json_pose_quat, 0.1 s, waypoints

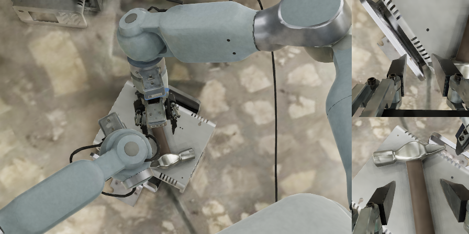R 361 -23 185, -48 13 -87, 26 97 0, 57. L 333 62 175, 11 -2 -99, 3 -100 3, 31. Camera 115 61 1434, 21 -10 -97, -45 -89 0
{"right": {"position": [0.361, -0.023, 0.185], "rotation": [0.254, -0.127, -0.958, -0.033], "gripper": 0.057}, "left": {"position": [0.333, 0.062, 0.175], "rotation": [0.013, 0.998, 0.017, 0.055], "gripper": 0.031}}

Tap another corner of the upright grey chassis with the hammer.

{"right": {"position": [0.362, -0.017, 0.181], "rotation": [0.250, -0.066, -0.966, -0.017], "gripper": 0.058}, "left": {"position": [0.326, 0.071, 0.170], "rotation": [0.011, 0.998, 0.030, 0.060], "gripper": 0.030}}
